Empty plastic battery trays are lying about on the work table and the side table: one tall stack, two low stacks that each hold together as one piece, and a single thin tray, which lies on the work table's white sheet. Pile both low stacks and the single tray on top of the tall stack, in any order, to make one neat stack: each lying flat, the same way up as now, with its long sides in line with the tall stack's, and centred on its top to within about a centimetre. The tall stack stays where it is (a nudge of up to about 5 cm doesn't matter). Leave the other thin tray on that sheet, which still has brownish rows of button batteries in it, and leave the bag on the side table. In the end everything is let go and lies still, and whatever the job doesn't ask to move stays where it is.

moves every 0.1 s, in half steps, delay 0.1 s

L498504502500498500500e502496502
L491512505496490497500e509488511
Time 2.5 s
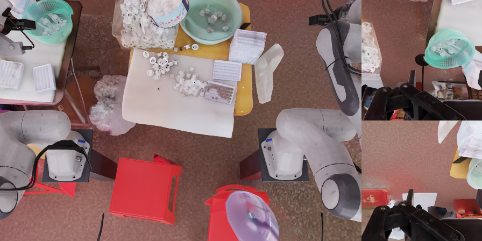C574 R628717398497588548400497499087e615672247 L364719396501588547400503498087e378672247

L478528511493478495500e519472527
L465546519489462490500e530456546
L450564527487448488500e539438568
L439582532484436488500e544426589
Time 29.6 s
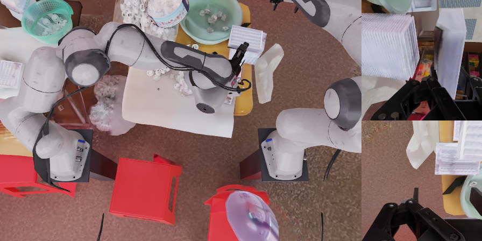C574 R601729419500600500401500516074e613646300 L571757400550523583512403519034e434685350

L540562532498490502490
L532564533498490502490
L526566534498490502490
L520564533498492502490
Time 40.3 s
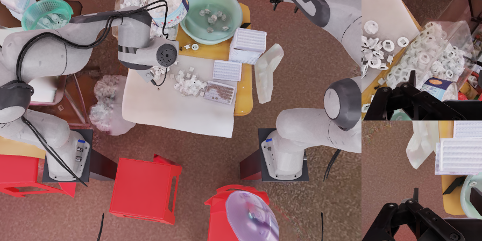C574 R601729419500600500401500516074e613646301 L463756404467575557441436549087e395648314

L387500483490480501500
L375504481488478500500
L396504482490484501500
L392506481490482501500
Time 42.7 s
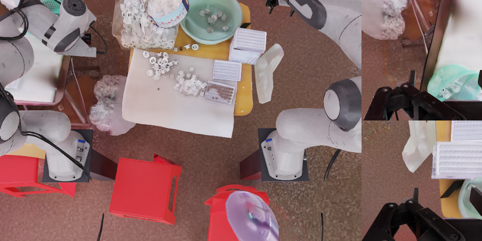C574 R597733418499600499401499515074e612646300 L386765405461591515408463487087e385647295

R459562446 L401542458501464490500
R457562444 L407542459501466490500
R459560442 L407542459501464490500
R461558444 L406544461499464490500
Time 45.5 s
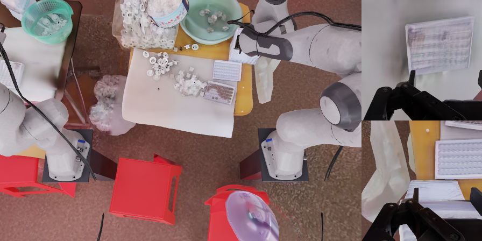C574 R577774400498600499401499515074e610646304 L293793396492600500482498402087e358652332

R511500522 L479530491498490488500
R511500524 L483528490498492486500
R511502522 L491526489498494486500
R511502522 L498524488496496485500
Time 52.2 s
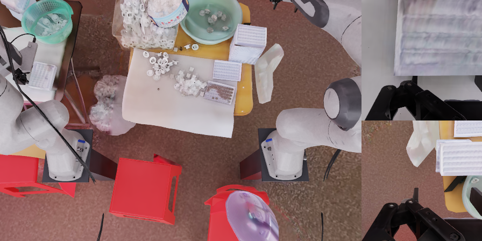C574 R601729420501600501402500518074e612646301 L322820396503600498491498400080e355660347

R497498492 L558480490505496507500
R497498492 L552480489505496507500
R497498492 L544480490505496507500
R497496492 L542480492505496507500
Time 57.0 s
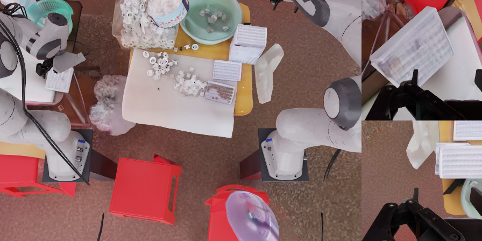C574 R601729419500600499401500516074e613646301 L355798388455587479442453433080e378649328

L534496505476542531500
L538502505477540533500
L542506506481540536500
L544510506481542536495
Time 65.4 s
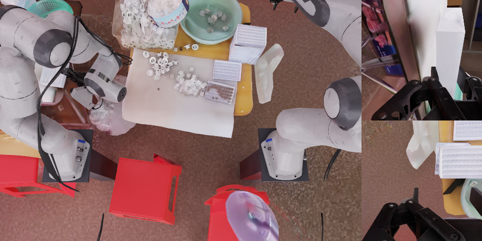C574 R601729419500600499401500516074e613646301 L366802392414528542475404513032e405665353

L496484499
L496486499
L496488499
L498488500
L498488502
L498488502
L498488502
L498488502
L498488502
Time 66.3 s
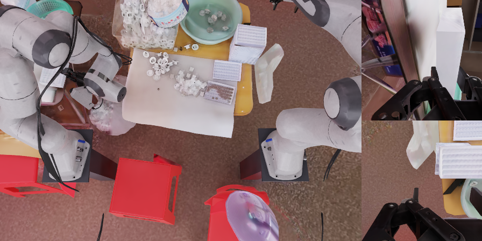C574 R601729419500600499401500516074e613646301 L366801392414528542475404513032e405665352

L498488502
L498492500
L500494500
hold
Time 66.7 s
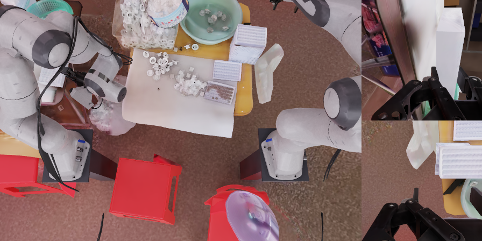C574 R601729419500600499401500516074e613646301 L366800392413526542477404512031e405665352

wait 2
L514486504500508502490
L529472508500514502490
L557452514502524500490
L578434521502534500490
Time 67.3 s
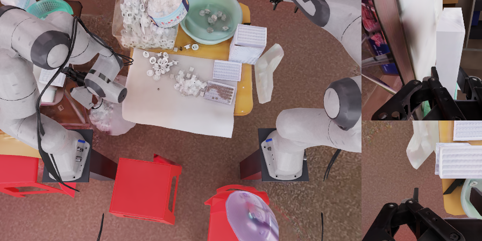C574 R601729419500600499401500516074e613646301 L368798392415526545478403513031e404662349

L599414526502544500490
L613400530504552501490
L621392533504556499490
L623388533504558499490
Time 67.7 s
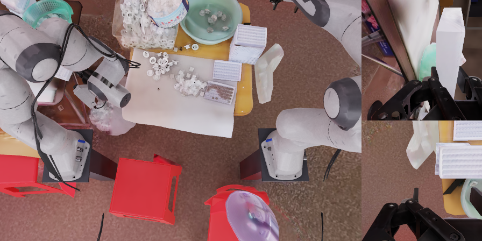C574 R601729419500600499401500516074e613646301 L381788396424525559481403517031e403657339

L625390531502558498490
L629398528500560498490
L622418521499554496490
L613434515499550496490
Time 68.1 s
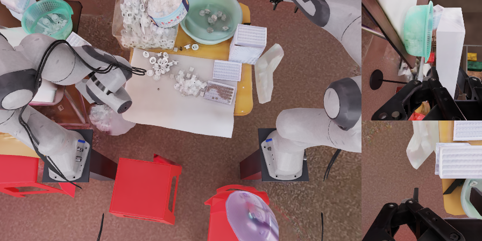C574 R601729419500600499401500516074e613646301 L399772401441523578487403519031e396649321

L606446510499546496490
L578468507498534498490
L582476503496532497490
L590480504496534497490
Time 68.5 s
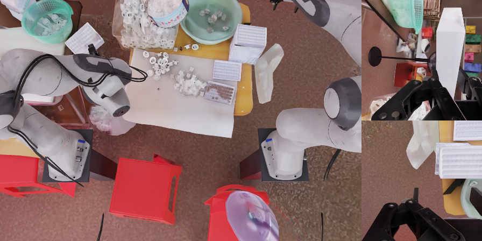C574 R601729419500600499401500516074e613646301 L411763403456522587490402520031e389647309

L606478504496538497490
L588484504497530495490
L594484503497530495490
L603486502495530495490
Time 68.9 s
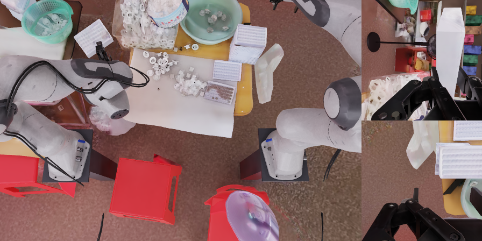C574 R601729419500600499401500516074e613646301 L421759403468521592494402520031e387646304

L619486504495532495490
L600492504495526495490
L605494502494528497490
L609500501494530497490
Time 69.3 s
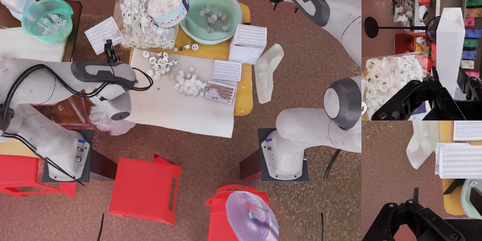C574 R601729419500600499401500516074e613646301 L432756404479521595496402521031e386646302

L621500498494532497490
L601506498494526497490
L607512498494526497490
L613518497492528497490
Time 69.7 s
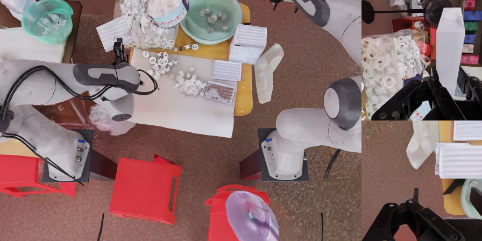C574 R601729419500600499401500516074e613646301 L443753403490520597499402520031e386646302

L628522497492530497490
L607524498490524497490
L609526499490524497490
L613528497490526499490
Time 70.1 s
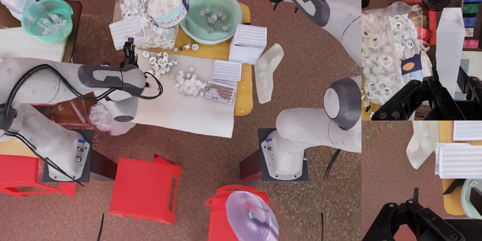C574 R601729419500600499401500516074e613646301 L455752403500519598501402519031e388647304

L626526497492530499490
L605528496492524499490
L609530497490524499490
L613530497490526499490
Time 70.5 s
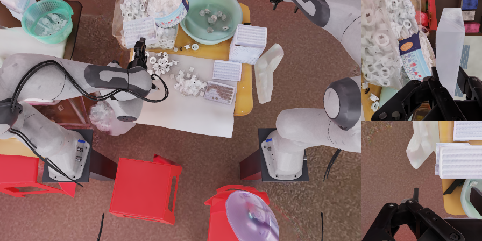C574 R601729419500600499401500516074e613646301 L467751402511519598504402518031e391647308

L628528497490530499490
L605528498490524499490
L605530498490524499490
L611532499490526499490
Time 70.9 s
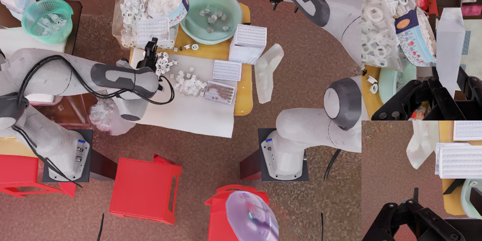C574 R601729419500600499401500516074e613646301 L479750402521518596506402518031e394648311

L619532498490528499490
L627534499488528498490
L629534499488530498490
L623536501488528500490
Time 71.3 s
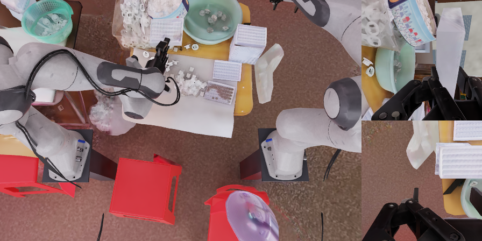C574 R601729419500600499401500516074e613646301 L492750401533518593508402516031e398649316

L621538502490524501490
L623538505490522501490
L610540505488520500490
L614542505488514500490
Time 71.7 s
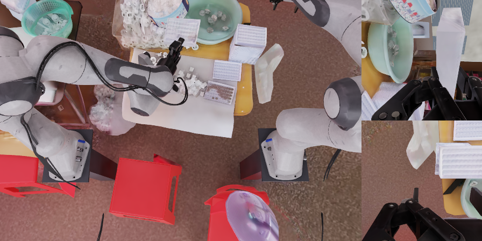C574 R601729419500600499401500516074e613646301 L506749401542518589510402515031e402651321

L616542508488510500490
L608542507490506501490
L612544505490504501490
L614546507490502499490
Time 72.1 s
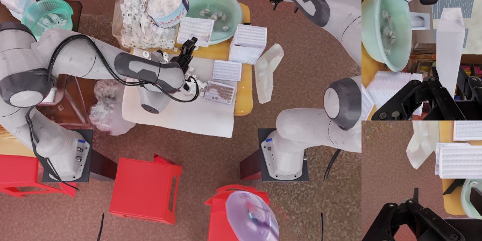C574 R601729419500600499401500516074e613646301 L519749401546518587511402515031e407654327

L604546508490500499490
L606548510490500499490
L609548513492498499490
L593548513492498501490
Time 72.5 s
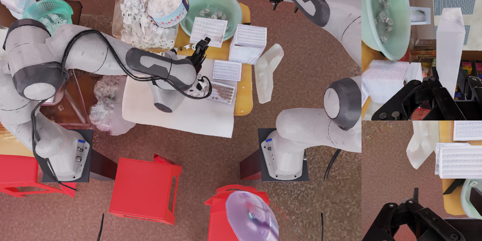C574 R601729419500600499401500516074e613646301 L532749401548519586511402516031e413658333

L597550513492498501490
L603552514492498501490
L583550513492496499490
L589552514494496499490
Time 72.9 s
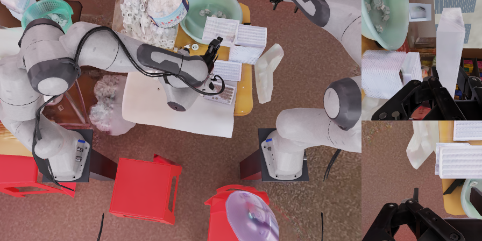C574 R601729419500600499401500516074e613646301 L544749401548520585512402516031e419664337

L591554514494496499490
L599554513494496501490
L603556516494496501490
L599558515494496501490
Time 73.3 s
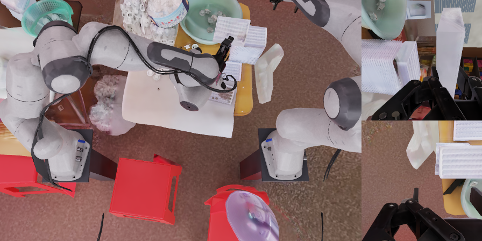C574 R601729419500600499401500516074e613646301 L555749402548520585511402517031e426670340

L595560517494496501490
L588562518494496501490
L582562517494496501490
L576564520496496501490
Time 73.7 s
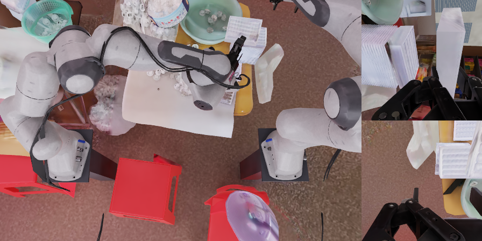C574 R601729419500600499401500516074e613646301 L566749402548520585511402517031e432677343

L568568521
L550568519
L542572520
L534574521
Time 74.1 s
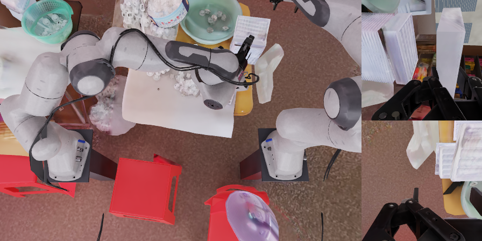C574 R601729419500600499401500516074e613646301 L574750404548520586511402517031e437684344

L530572520
L526572520
L522572519
L520572519
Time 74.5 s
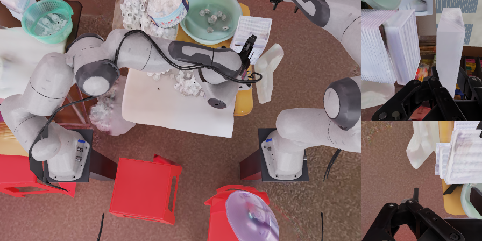C574 R601729419500600499401500516074e613646301 L576752405547521586511402518031e439688345

L518572519
L516572516
L515568512
L515564510
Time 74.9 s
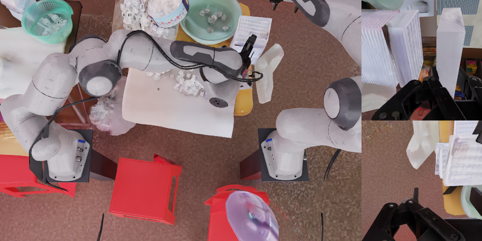C574 R601729419500600499401500516074e613646301 L577755407546522586511402519031e440690345

L513560506
L513556506
L513556506
L511556506
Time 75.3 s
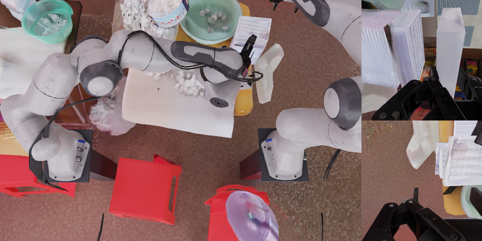C574 R601729419500600499401500516074e613646301 L577755407545522586511402519031e441691345

L511556506
L511558506
L511558506
L511556506
L511556506
L511556506
L511556506
L500500500500500500490
L500500500
L500492498
L496496499
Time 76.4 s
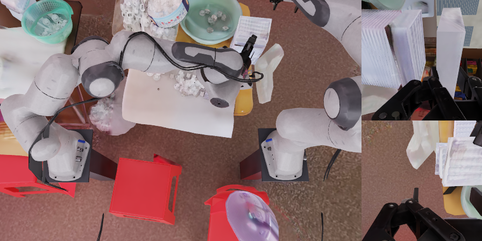C574 R601729419500600499401500516074e613646301 L578755408545521587510402518031e441692345

L494504499
L494506499
L494508499
L494508499
L494508499
L494508499
L494508499
L494508497
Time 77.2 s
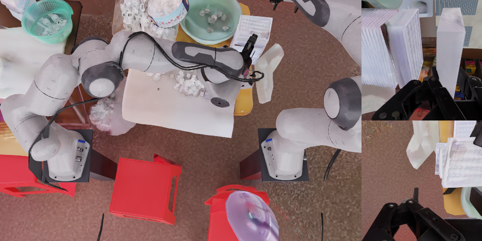C574 R601729419500600499401500516074e613646301 L578755408545521587510402518031e441692345

L494506497
L494502497
L494500497
L494500497
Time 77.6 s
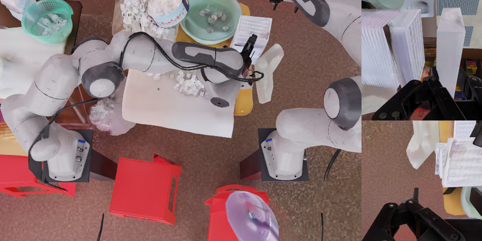C574 R601729419500600499401500516074e613646301 L578756408545521587511402518031e442692345

L497510495
L497522495498502498490
L497530494
L497538494499502496490
L499540494
L501538494
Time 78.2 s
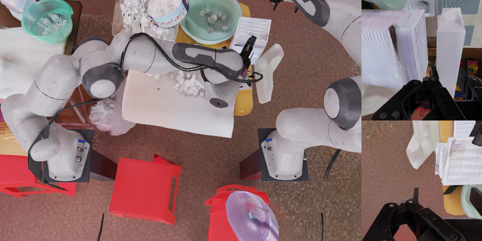C574 R601729419500600499401500516074e613646301 L577758408546522586511402519031e442692344

L503530496
L503528496501502494490
L504526499501502494490
L504524499501502494490
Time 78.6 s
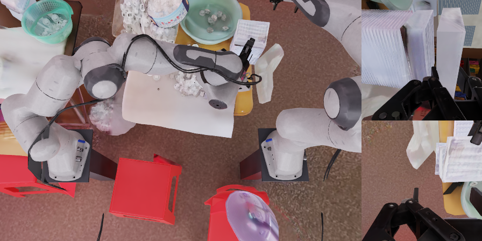C574 R601729419500600499401500516074e613646301 L577762407546522586511402519031e443693344

L504526499
L505526497
L505522497
L506518497
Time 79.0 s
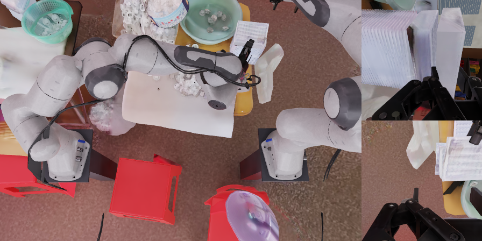C574 R601729419500600499401500516074e613646301 L577764407546522586511403519031e443694345

L506512499
L506510499
L506510499
L506508499
L506508499
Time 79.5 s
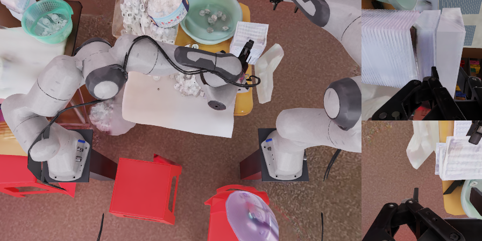C574 R601729419500600499401500516074e613646301 L577765407546522586511402519031e443694345

L504510499
L504508501
L504506501
L504506501
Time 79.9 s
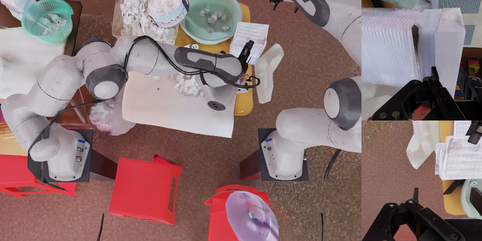C574 R601729419500600499401500516074e613646301 L577765407546522586510402519031e443695345

L504504501
L504504501
L504506501
L502504500
L502504500
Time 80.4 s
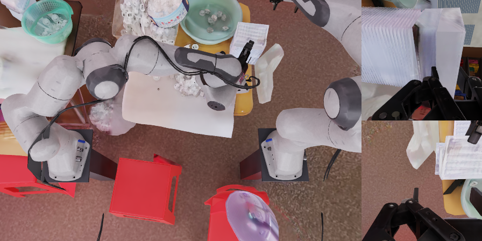C574 R601729419500600499401500516074e613646301 L577765407547521586510402519031e443695345

hold
hold
hold
hold
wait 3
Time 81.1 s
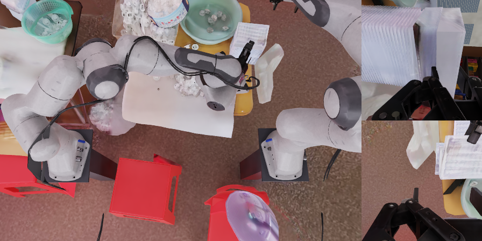C574 R601729419500600499401500516074e613646301 L578766407547521586509402519031e443695345

hold
L500502502500498500525
L500502502500498500525
L500502500500500500525
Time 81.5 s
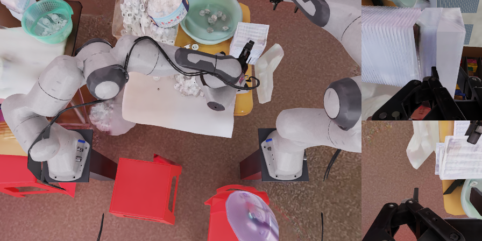C574 R601729419500600499401500516074e613646301 L577766407547521586509402518034e443695345

L502500500500500500518
L502496500500500500509
L502494500
L502492500
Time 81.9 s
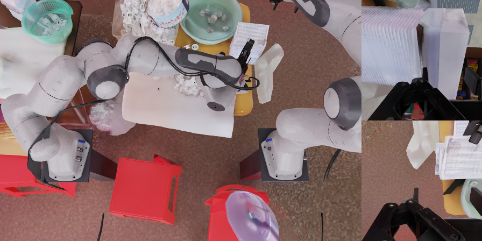C574 R601729419500600499401500516074e613646301 L577766407547521586509402519056e444696345

L502494498
L502494498
L500496498
L500496498
L500496498
L498496486
L498494473
L491492448
L483492429
L458490422497500504500
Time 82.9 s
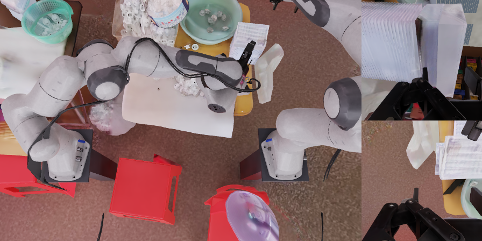C574 R601729419500600499401500516074e613646301 L579766404548520586508402519056e444695344

L434484422495498505500
L404476449491498509508
L382470474488498511508
L374468495486498510506
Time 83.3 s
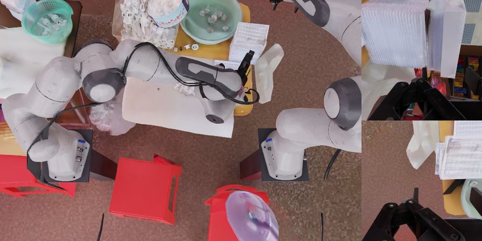C574 R601729419500600499401500516074e613646301 L575766394547523585509403521061e442690341

L364472506484500512505
L362478503482502512505
L361480501480502513505
L390484493485502510500
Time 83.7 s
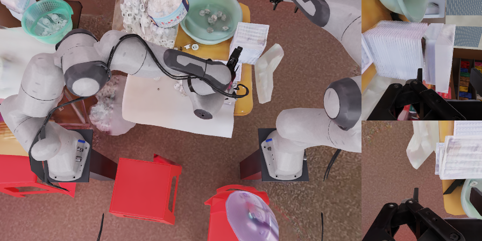C574 R601729419500600499401500516074e613646301 L561763396545529584513404526069e434678342

L390482491485502510506
L388482489485502510506
L378484489480502511500
L398484490485502508500
